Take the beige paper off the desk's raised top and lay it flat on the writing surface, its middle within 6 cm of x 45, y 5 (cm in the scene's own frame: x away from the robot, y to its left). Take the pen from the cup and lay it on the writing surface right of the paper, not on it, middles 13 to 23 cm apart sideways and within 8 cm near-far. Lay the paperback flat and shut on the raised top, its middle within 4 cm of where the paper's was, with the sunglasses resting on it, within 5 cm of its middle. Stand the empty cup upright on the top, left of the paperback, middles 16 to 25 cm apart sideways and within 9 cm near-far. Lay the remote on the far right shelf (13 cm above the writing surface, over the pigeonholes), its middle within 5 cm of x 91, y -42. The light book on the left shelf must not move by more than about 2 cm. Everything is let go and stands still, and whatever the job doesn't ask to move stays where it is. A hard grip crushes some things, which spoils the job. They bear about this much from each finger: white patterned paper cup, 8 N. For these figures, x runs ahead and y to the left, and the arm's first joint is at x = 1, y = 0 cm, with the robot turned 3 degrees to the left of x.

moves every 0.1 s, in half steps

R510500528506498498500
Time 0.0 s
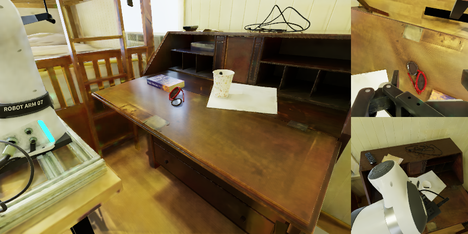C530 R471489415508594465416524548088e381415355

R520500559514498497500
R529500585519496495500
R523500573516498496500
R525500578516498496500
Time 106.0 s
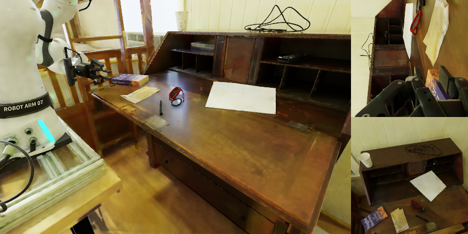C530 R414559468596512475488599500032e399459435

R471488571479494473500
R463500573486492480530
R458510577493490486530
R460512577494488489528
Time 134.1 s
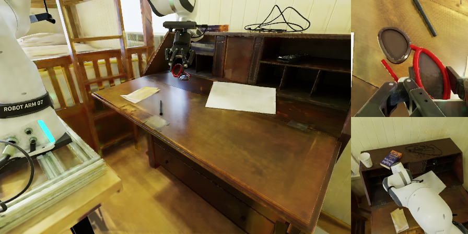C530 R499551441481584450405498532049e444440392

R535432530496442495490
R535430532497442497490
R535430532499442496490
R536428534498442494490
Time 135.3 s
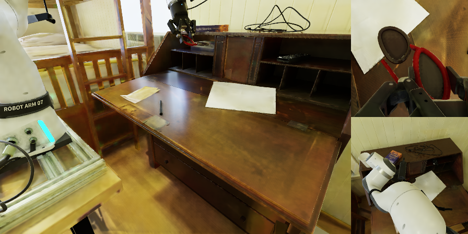C530 R512524460522584451411497455049e436436395

R545426564502440495490
R546426566502440493490
R547426568502440493490
R547426570502440493490
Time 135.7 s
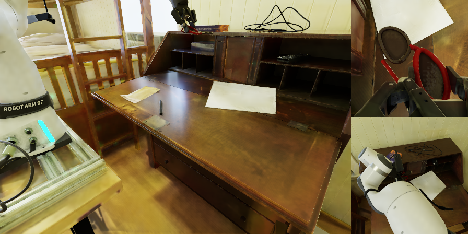C530 R517513469535585460427497432049e434434395

R547424570502440495490
R548426572502440495490
R548428572502440495490
R551438575502440495490
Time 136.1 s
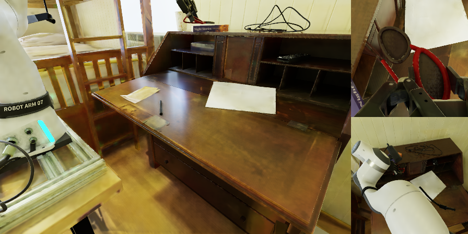C530 R524502481546585473452498412049e434434395

R555448580502440495490
R560466587503440497490
R564480593505442496490
R552494572506458498490
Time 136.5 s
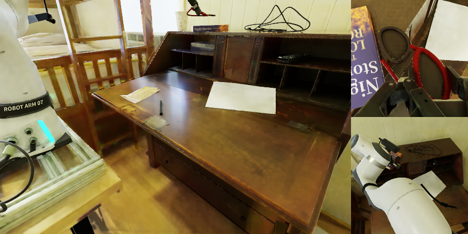C530 R529495490551584485475498403049e435435396

R556506575506458498490
R560510580504456499490
R551508575505460496490
R553512580506460498490
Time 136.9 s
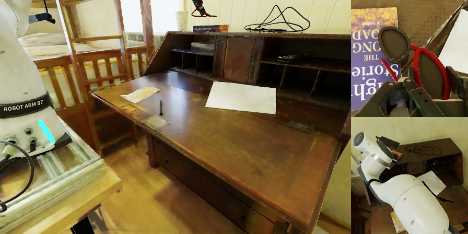C530 R536496498553585495494498400049e440441398

R552514583505462496490
R546512577505466496490
R540516573505472496490
R533518567505476496490
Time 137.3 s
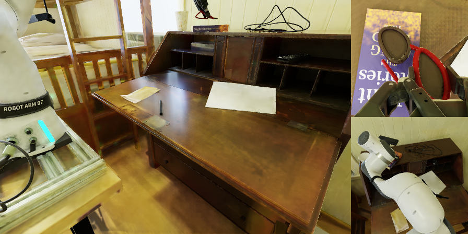C530 R542499506552585503510498401049e445448402

R529516562505478496490
R526512554505482496490
R521512545505486496490
R517510541505490496490
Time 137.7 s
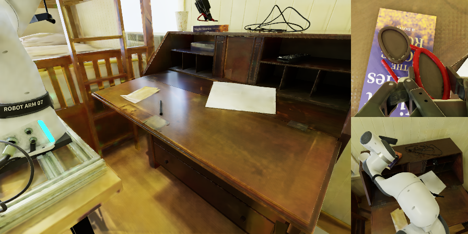C530 R544501510551586506516498401049e446453405

R514510538504492494490
R513512536504492494490
R513512534504492494490
R512512532504492494490
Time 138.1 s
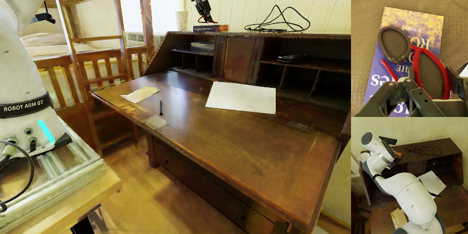C530 R545504513551586508518498402049e447456407

R512506527504494494490
R509502524504494494490
R508498523504494494490
R508498521504494492490
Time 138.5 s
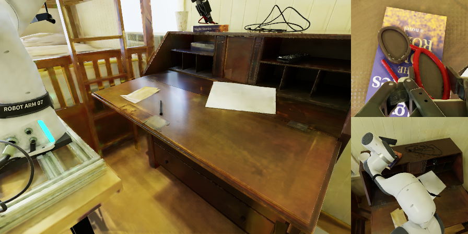C530 R546504514551586508518499402049e447457408

R506498521504496492490
R506498521504496492490
R504500518502496495490
R503500509
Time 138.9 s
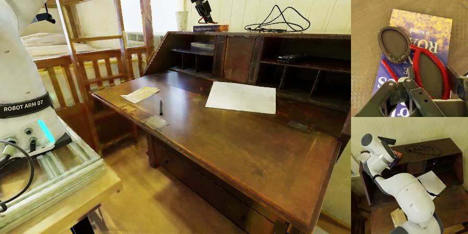C530 R546504516552585510520499402049e447458408

R505500502
R504498499
R504498499
hold
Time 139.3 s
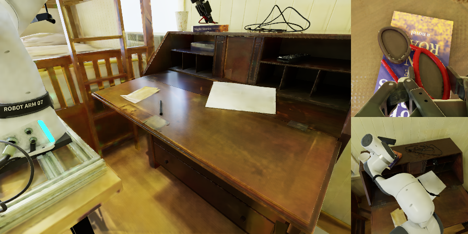C530 R547504516553584511520500402049e447458408

hold
hold
hold
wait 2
R499500498500500500514
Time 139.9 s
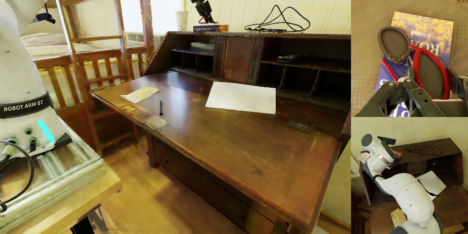C530 R547504516553584511520500402049e447458409

R499500498500500500513
R497500499500500500513
R499500498500500500508
hold
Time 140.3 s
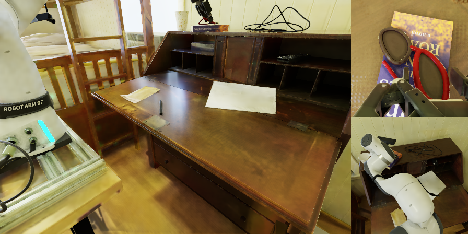C530 R547504516553584511520500402062e447458408

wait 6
R495494498
R492488496
R483474495
R476462494
R464442490
R454428485
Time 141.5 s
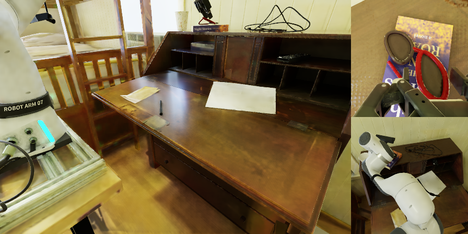C530 R546499518554583512521501402062e446456408

R439424461497502503526
R426424438495502504526
R427442429496504506524
R435464428493506505515
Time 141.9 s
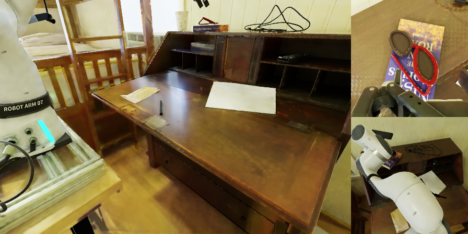C530 R539487514554583514523502403085e444447402

R444484435493506505506
R451498448495506504500
R459502458498506505500
R463500465500504504500
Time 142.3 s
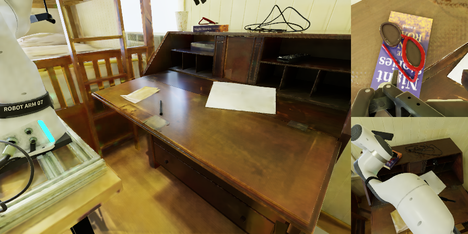C530 R534486509554584511522499402088e441440396

R467494469
R469490473
R469490475
R473490480
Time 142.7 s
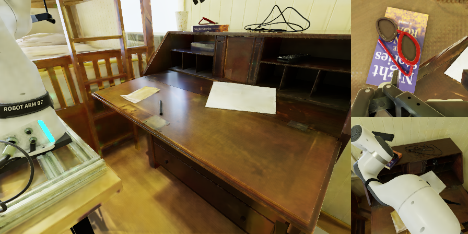C530 R532485506553584511522499402088e439438394

R477494485
R481494488
R484496491
R485496493
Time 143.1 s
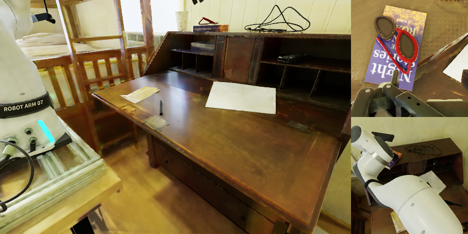C530 R531485505553584510521498402088e438436393

R485494495
R487494494
R492494495
R494496496
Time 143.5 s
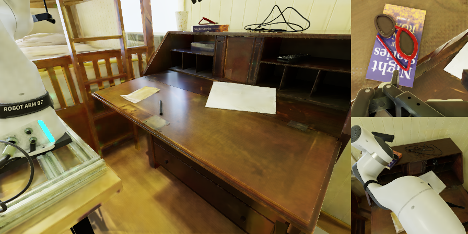C530 R530484504553584511520500402088e438435392

hold
hold
hold
R503502503
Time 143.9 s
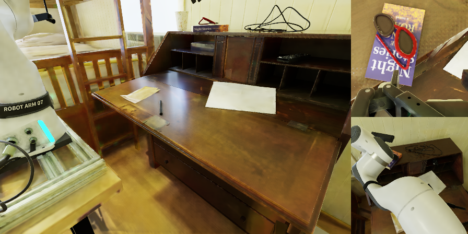C530 R529484504553584511520500402088e437435391

R503500503
R503500503
R503500503
R503500503
R503500503
R503500503
R503500503
R503500503
R503500503
R503500503
R503500503
R503500503
R501500504
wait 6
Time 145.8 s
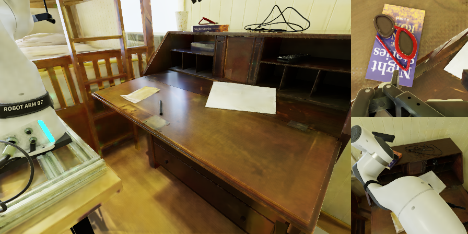C530 R530484504553584511520500402088e437435391

hold
hold
hold
hold
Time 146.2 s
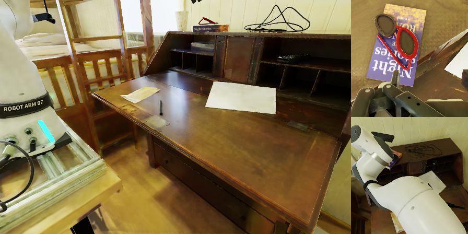C530 R529484504553584511520501402088e437435392

hold
hold
hold
hold
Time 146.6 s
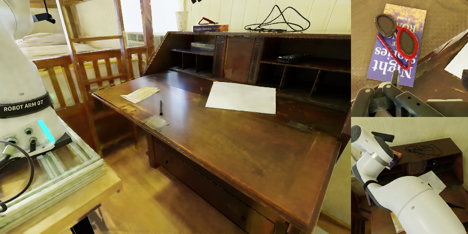C530 R530484504553584511521500402088e437435392

hold
hold
hold
hold
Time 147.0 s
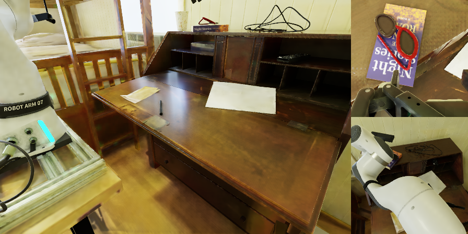C530 R530484504553584511521500402088e437435392

done
